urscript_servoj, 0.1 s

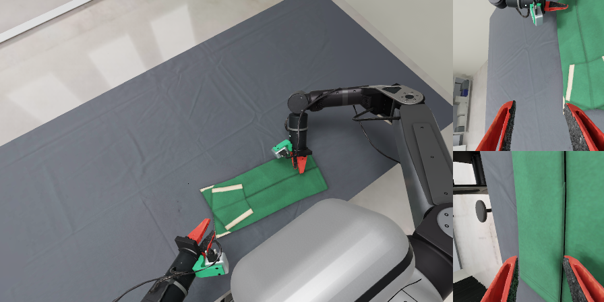R joints 13 130 -86 26 -86 -31, 272 -279 59, -65 36 -66, 65 -19 -74, 36. L joints -22 119 -16 65 50 6, 269 88 272, 38 -78 -50, -65 17 -74, 39. Camera 218 67 926, 27 -19 -94, -58 -82 0
servoj([0.2216, 2.2632, -1.5094, 0.4508, -1.4988, -0.5408]) # right
rq_move(162) # right
servoj([-0.3755, 2.0822, -0.2846, 1.1408, 0.8716, 0.0961]) # left
rq_move(153) # left

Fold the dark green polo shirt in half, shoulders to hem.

servoj([0.2216, 2.2632, -1.5094, 0.4508, -1.4988, -0.5392]) # right
rq_move(160) # right
servoj([-0.4262, 2.0090, -0.2761, 1.0782, 0.8096, 0.1268]) # left
rq_move(150) # left
